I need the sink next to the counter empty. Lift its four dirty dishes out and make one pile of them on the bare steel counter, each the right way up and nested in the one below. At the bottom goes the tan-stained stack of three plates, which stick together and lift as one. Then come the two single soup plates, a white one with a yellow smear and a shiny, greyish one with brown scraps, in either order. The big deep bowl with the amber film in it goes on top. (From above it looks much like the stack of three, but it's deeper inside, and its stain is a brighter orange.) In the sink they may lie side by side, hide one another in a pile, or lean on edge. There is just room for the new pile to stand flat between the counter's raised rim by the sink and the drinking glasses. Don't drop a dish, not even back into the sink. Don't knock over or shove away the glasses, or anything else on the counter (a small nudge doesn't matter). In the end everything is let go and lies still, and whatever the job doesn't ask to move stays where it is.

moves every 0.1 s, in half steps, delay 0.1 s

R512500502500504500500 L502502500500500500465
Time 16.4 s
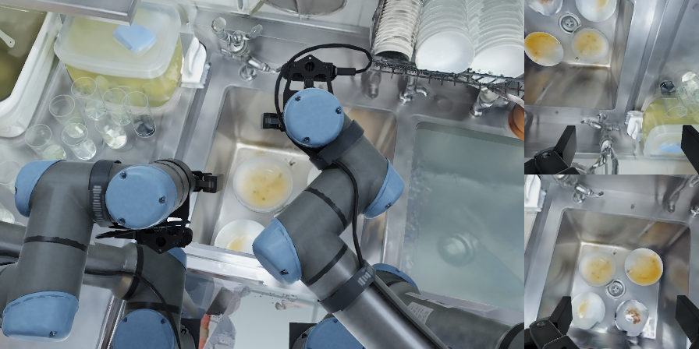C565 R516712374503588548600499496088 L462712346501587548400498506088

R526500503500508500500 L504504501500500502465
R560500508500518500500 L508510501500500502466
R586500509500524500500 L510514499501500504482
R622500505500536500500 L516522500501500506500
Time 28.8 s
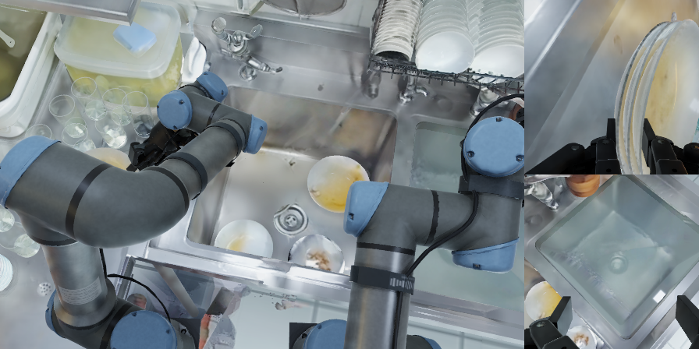C565 R603712346541588526554500416088 L413792384435565461444424466023

L422524492500490498490
L441532488
L469530488
L481522490
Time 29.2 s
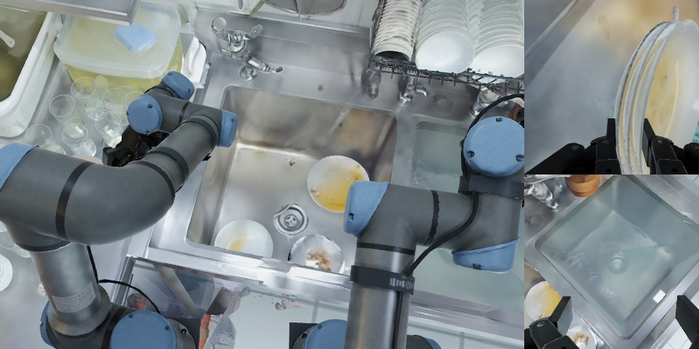C565 R603712346541588526554500416088 L400796382439566457446425461023

L495510493
L497506496
hold
hold
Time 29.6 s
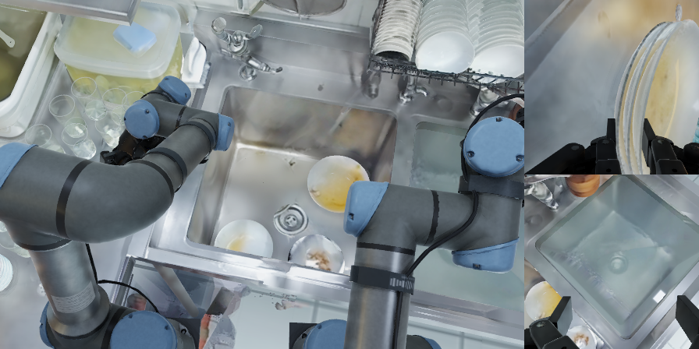C565 R603712346541588526554500416088 L398798381439566457446425461023

hold
L498504498500498502490
L498508498
L497518496498494502490
L497524496
L499528496
L500524498
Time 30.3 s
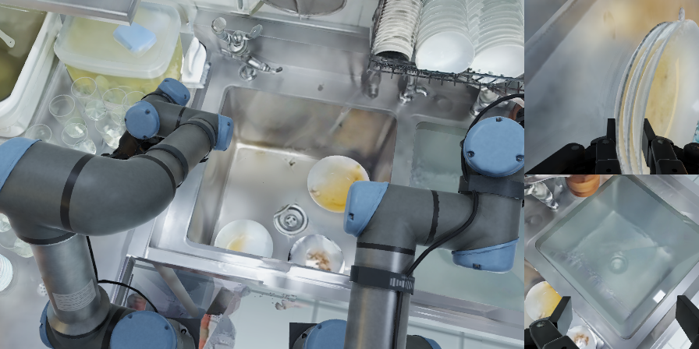C565 R603712346541588526554500416088 L398802380439565455448424461023

L500520498
L500516498
L500512498
L500508500
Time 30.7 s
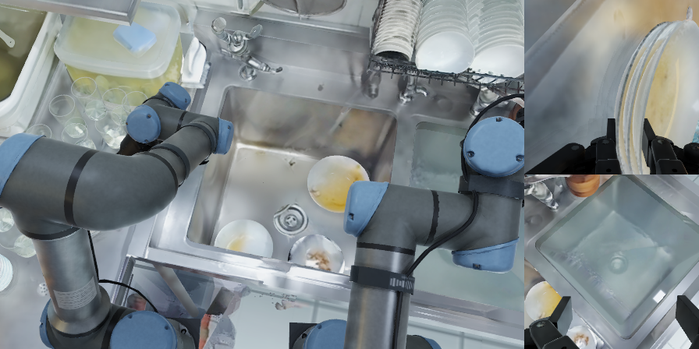C565 R603712346541588526554500416088 L398805380439565455448424461023

hold
hold
hold
hold
L502500500500498502522
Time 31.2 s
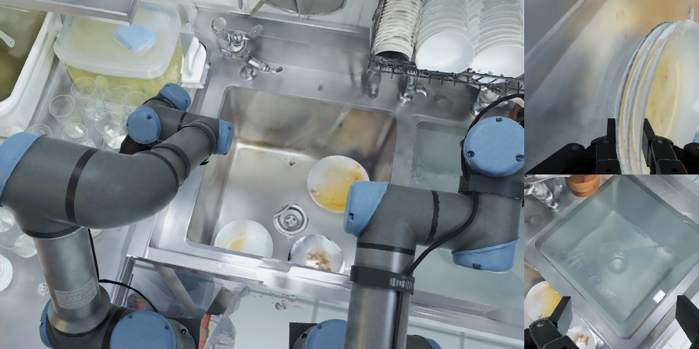C565 R603712346541588526554500416088 L398806380439565455448424461023

L502500500500498502522
L502500500500500500522
L502500500500502498514
hold
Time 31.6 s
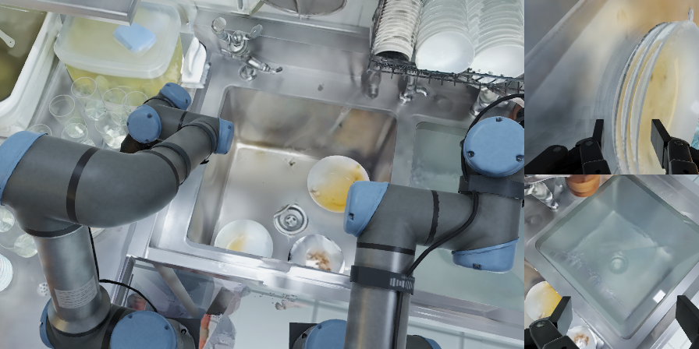C565 R603712346541588526554500416088 L398806380439565455448424461044

hold
hold
hold
hold
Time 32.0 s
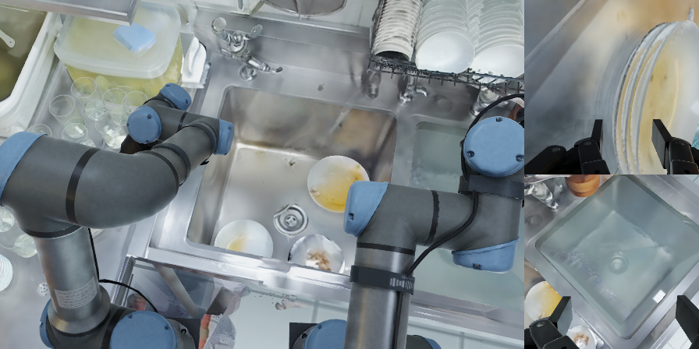C565 R603712346541588526554500416088 L398806380439565455448424461044

L503494504
L509490507502500498500
L522476517505500495500
L529466524507500491500
L553458529509500489500
L569460525510500487500
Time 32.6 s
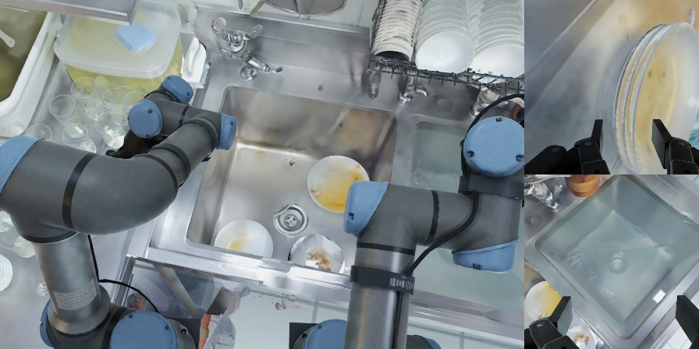C565 R603712346541588526554500416088 L402801383442569457445428458044

L602474519507498489500
L619484515505496491500
L640504510503494494500
L649514505501492494500
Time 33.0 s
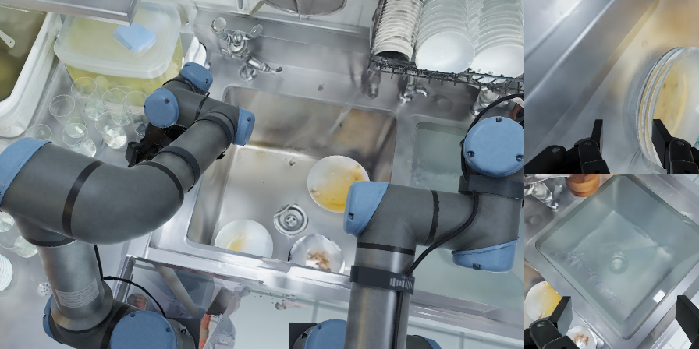C565 R603712346541588526554500416088 L423796387448575460441434454044

L651536501499492496500
L649546503498492498500
L637568501498492500500
L631578502498490500500
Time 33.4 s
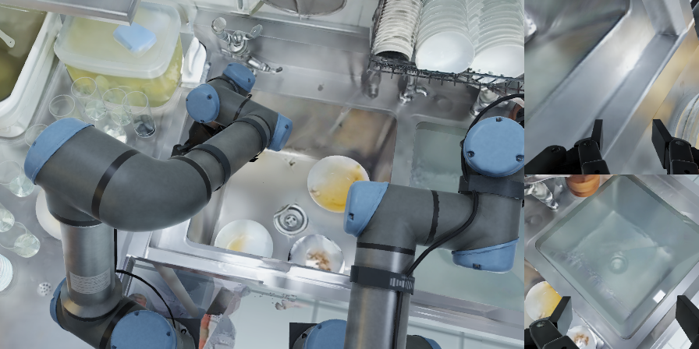C565 R603712346541588526554500416088 L447802388451576457442435451044

L613602502496490501500
L600616507496490503500
L582632506495490505500
L576636508498490504500
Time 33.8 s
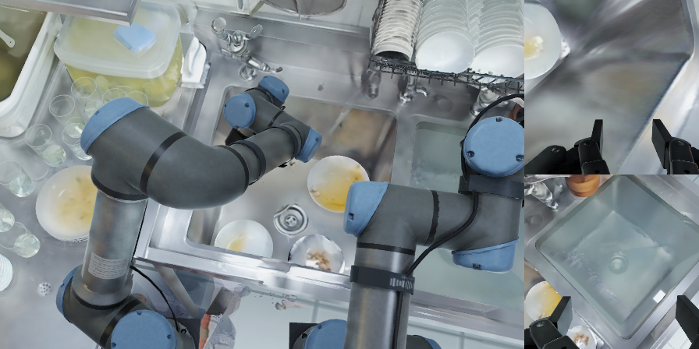C565 R603712346541588526554500416088 L468820388453574453446433449044

L568642507498490504500
L564644506498490504500
L560648504498490504500
L560648504498490504500
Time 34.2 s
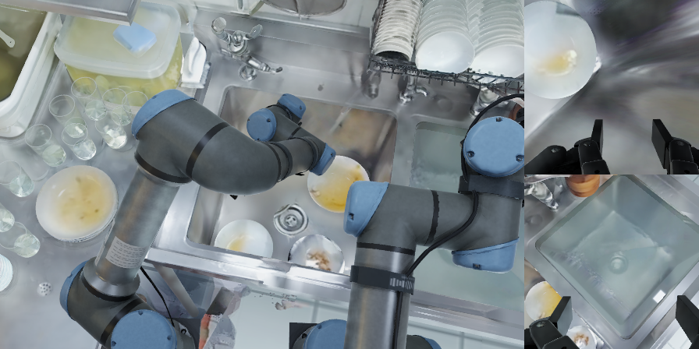C565 R603712346541588526554500416088 L480845390454573449450431447044

L558646503500490502500
L556644503500490502500
L548630500500492502500
L542618499500492502500
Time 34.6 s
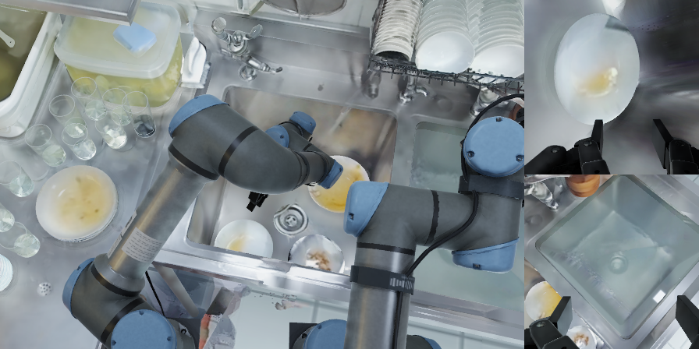C565 R603712346541588526554500416088 L491871391457572446455431444044

L533592498
L527578497502496500500
L516550498
L510536497500498500500
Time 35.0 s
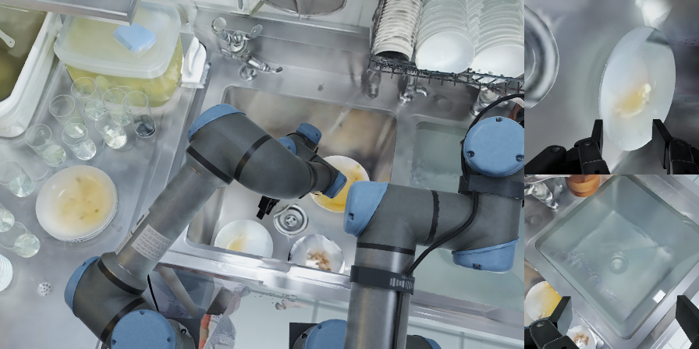C565 R603712346541588526554500416088 L497887391458572445457431442044

L502516498
L500510498
L496504498
L498504498
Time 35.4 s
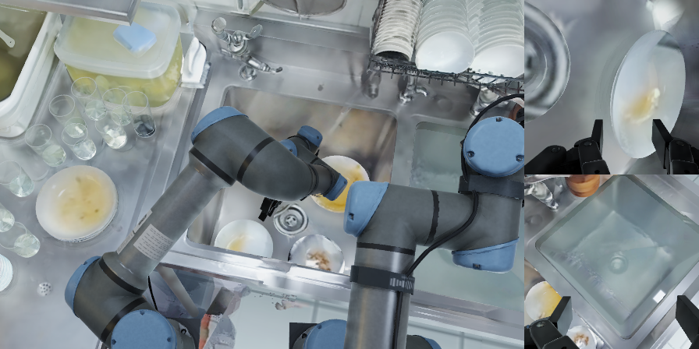C565 R603712346541588526554500416088 L498890391459572444457431442044

L498502498
hold
hold
hold
L500510500500500500484
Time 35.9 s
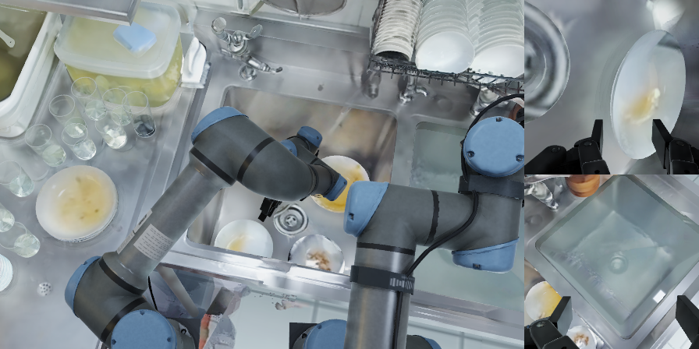C565 R603712346541588526554500416088 L498890391459572444457431442044

L500518500500500500484
L495534491500500500485
L488542482
L485542476
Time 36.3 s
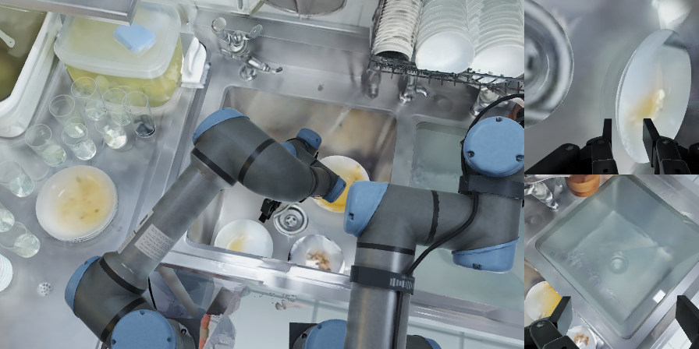C565 R603712346541588526554500416088 L497894390459572444457431442028

L485536476
L486526480
L488522482
L493514489
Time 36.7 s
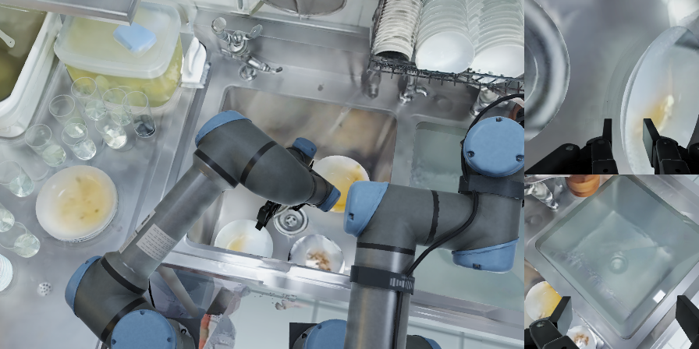C565 R603712346541588526554500416088 L495900386459572444457431442028

L495510493
L498504498
hold
hold
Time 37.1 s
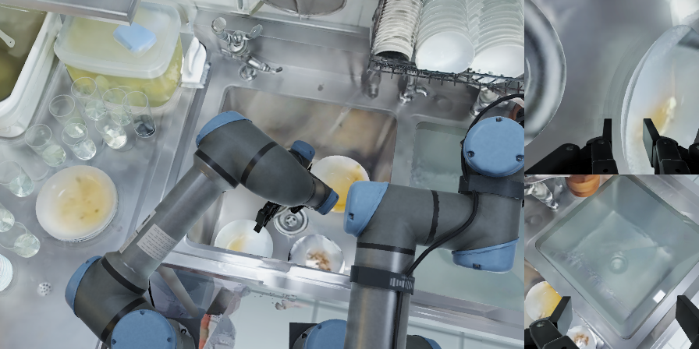C565 R603712346541588526554500416088 L494902385459572444457430442028

hold
L500502500500500498472
L500502498500500500472
L500500498500500500473
L500498500500498500489
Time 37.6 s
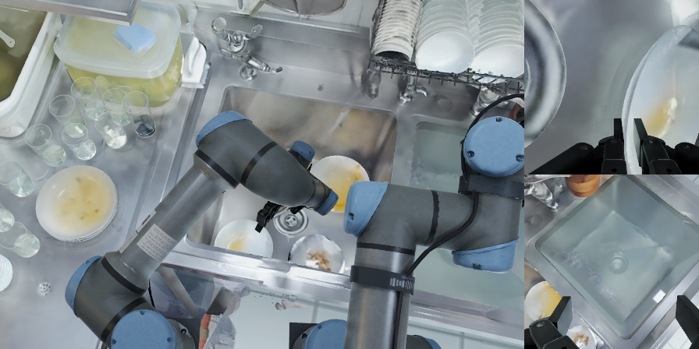C565 R603712346541588526554500416088 L494902384459572444457431442009

L500500502500500500495
L502500502500500500495
L500494502500500500495
L498490498
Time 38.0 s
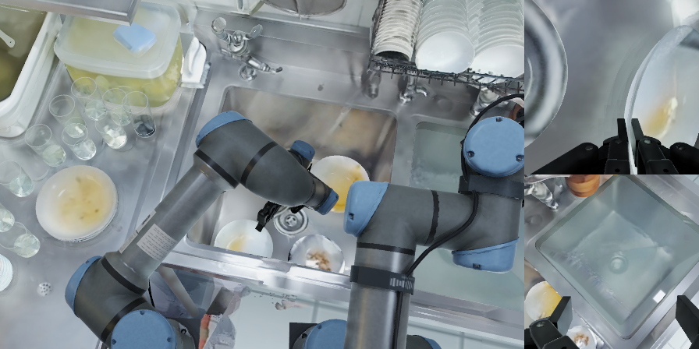C565 R603712346541588526554500416088 L494902385459572444457431442006

L500478500
L504468502
L502454502
L502446500
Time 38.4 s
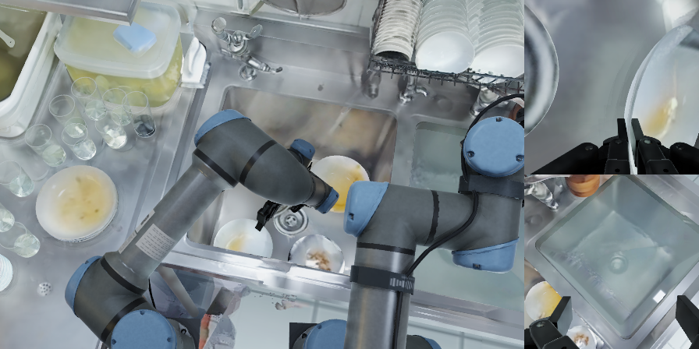C565 R603712346541588526554500416088 L494898384459572444457430442006

L502452502
L502464502
L502482502
L500490502
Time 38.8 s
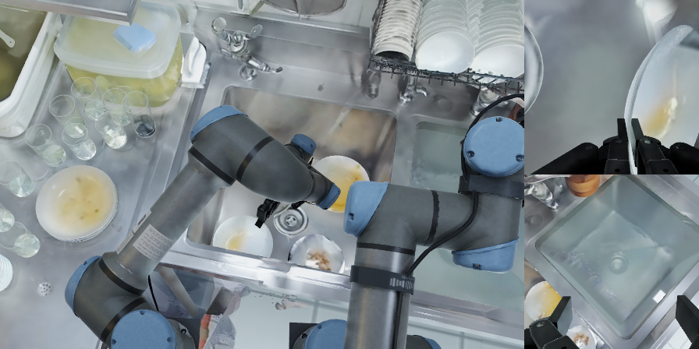C565 R603712346541588526554500416088 L494891384459572444457430442006

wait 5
L504492501
L506484503
L513464508
L517448512
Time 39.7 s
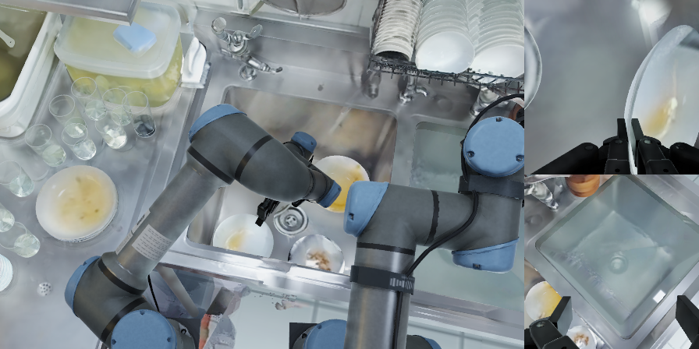C565 R603712346541588526554500416088 L494888385459572444457431442006

L522420517500500502495
L524402521501500504495
L524376519501500506495
L520362519
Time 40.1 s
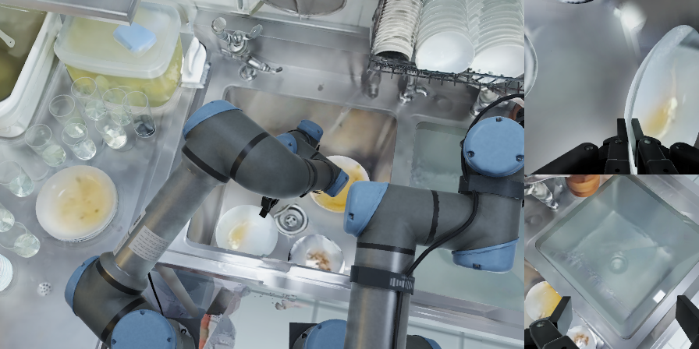C565 R603712346541588526554500416088 L497874388458571444459430442006

L515348512499500506495
L509344509
L498344502499502506495
L490344499499502506495
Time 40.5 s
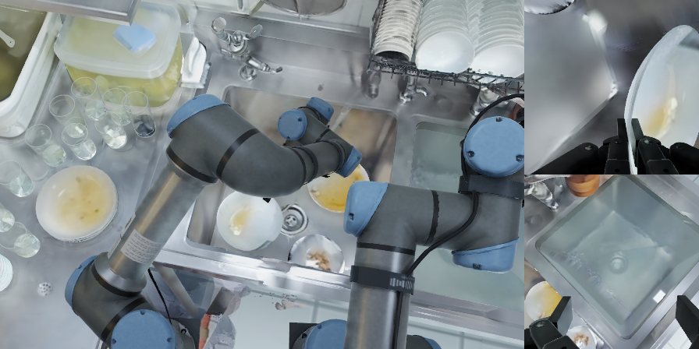C565 R603712346541588526554500416088 L500846390456570443461428442006

L473354493499504506495
L461362491499504504495
L433380489
L413394489500506500495
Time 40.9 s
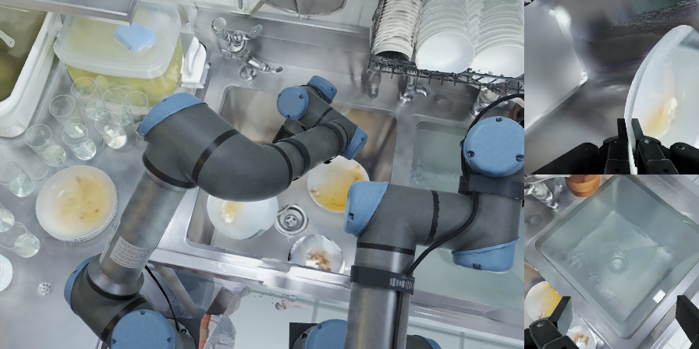C565 R603712346541588526554500416088 L494820389453568444462427443006

L385410487500508498495
L373420486501512496495
L361430486501510494495
L359438486501512494495
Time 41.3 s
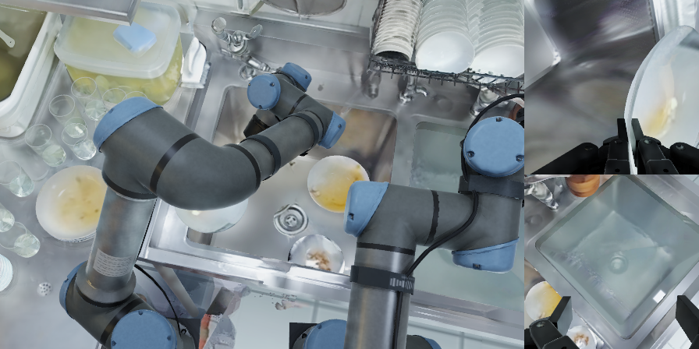C565 R603712346541588526554500416088 L474804386451569446458427445006

L354446490503512492495
L352450489505512493495
L350454491505510493495
L350456491505510493495
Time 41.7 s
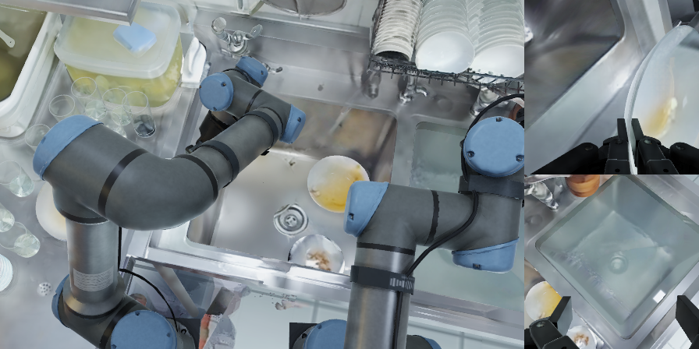C565 R603712346541588526554500416088 L448794384451572451451431447006

L351458495507510491495
L351458497507510489495
L359462500507508489495
L367468499507506489495
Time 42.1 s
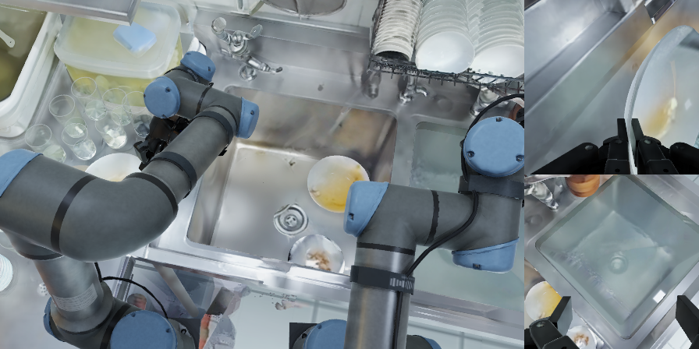C565 R603712346541588526554500416088 L421786383452577457444436448006

L388480496507504491495
L402490494507504493495
L429512489505504495495
L447524485
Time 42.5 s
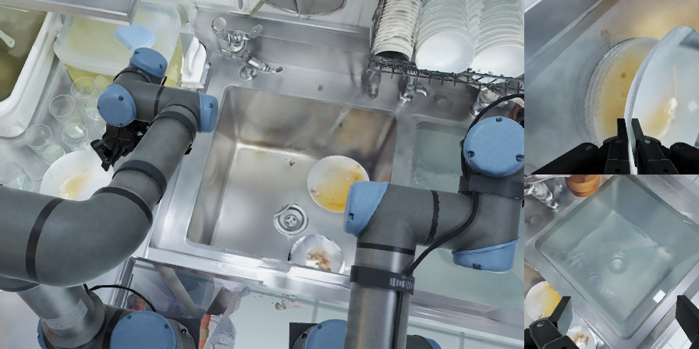C565 R603712346541588526554500416088 L401783382456581462439442447006

L471528486
L485520490
L495512495
L498506498
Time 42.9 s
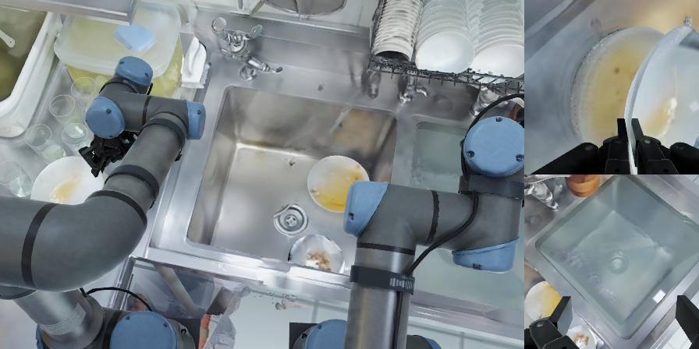C565 R603712346541588526554500416088 L396786380457582463438443447006

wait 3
L500508502
L500514502
L500526502500500502495
L500532502
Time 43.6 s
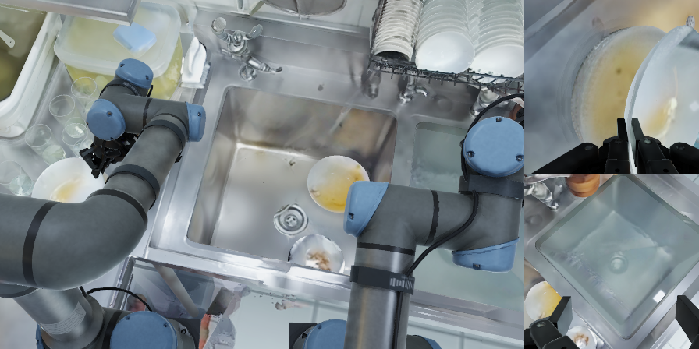C565 R603712346541588526554500416088 L395788380456582463438443447006

L500536502
L500532502
L500526500
L500522500
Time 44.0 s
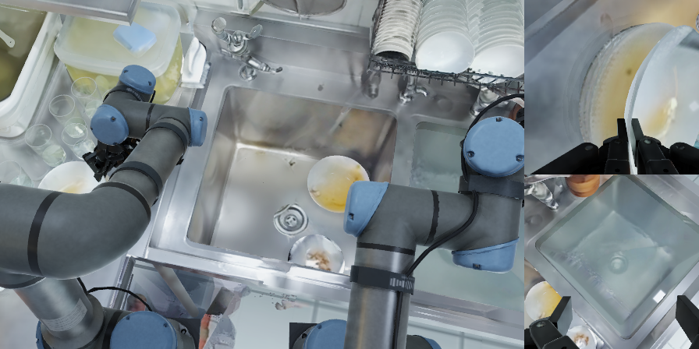C565 R603712346541588526554500416088 L395794380456582463438442447006

L500516500
L500510500
L500504500
hold
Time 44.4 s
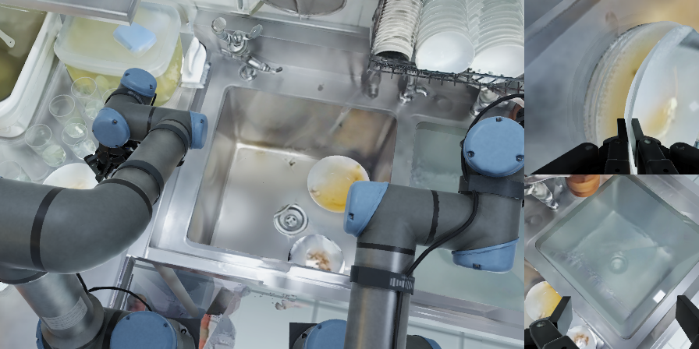C565 R603712346541588526554500416088 L395796380456582463438442447006

hold
hold
L502502500498500500532
L502500500498500500532
L502500500500500500532
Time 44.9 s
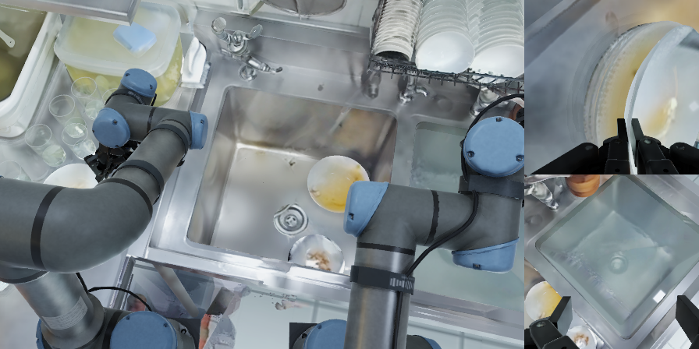C565 R603712346541588526554500416088 L395796380456581462438442447012

L502500500500500500519
L500500500500500500507
L500498502
hold
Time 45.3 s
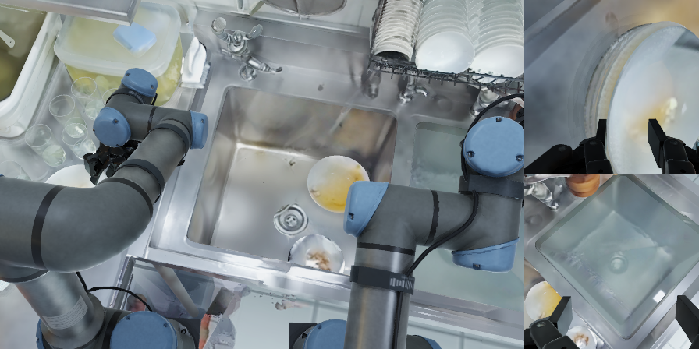C565 R603712346541588526554500416088 L395796380456581462438442447038

hold
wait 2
L506496503
L511492507502500500500
L522474519
